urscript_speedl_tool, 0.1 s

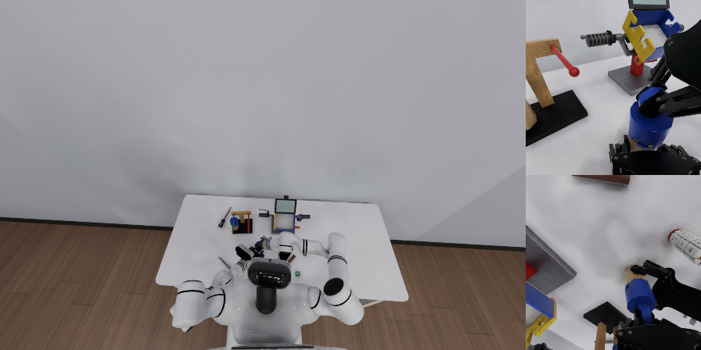R -28 1167 433, -39 86 32, -61 2 -79, 12. L -26 1254 427, 46 61 65, 82 0 -57, 42. Camera 1281, 0 78 63, 100 0 0

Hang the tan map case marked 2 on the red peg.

speedl(in_tool([0.000, 0.000, 0.000, -0.01, 0.01, -0.06]), a=5) # right
rq_move(138) # right
speedl(in_tool([0.000, 0.000, 0.000, 0.00, 0.00, 0.00]), a=5) # left
rq_move(255) # left
